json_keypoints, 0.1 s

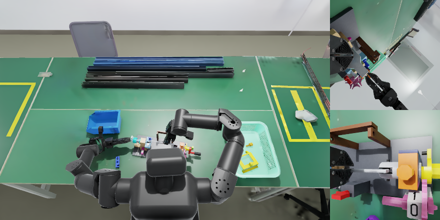R 371 -1 142, 3 27 -96, -99 15 1, 6. L 409 259 100, 18 -98 0, -69 -13 72, 3. Camera -161 -12 1384, 54 1 -84, 1 -100 -1
{"right": {"points": [366.8, -33.5, 257.5, 383.4, -2.9, 141.9, 357.9, 1.0, 142.2]}, "left": {"points": [387.1, 377.4, 99.4, 400.9, 257.9, 107.9, 417.0, 260.9, 91.1]}}

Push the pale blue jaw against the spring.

{"right": {"points": [366.7, -33.6, 257.4, 380.5, -2.6, 141.9, 360.8, 0.4, 142.0]}, "left": {"points": [386.5, 374.5, 99.3, 400.6, 255.2, 108.4, 416.3, 258.0, 92.0]}}
